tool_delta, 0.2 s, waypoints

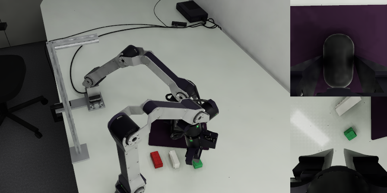R 185 848 588, 23 97 -5, 36 -4 93, 23. L 142 929 814, 3 97 26, 99 0 -11, 59. Camera 955, 0 68 73, 100 0 0

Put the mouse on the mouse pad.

R500500500500500500501 L500500500500500500466
